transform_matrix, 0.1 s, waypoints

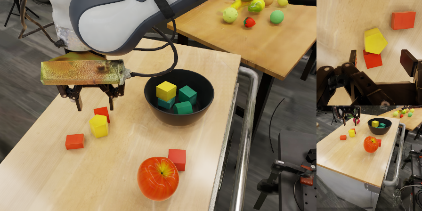R 657 14 81, 0 0 -100, 95 32 0, 66. Camera 389 438 549, 20 -69 -69, -96 -28 0
matrix: -0.318 0.948 0.000 0.657 0.948 0.318 0.001 0.014 0.001 0.000 -1.000 0.081; gripper: 0.066

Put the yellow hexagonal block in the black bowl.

matrix: -0.333 0.943 -0.001 0.658 0.943 0.333 0.001 0.013 0.001 0.000 -1.000 0.044
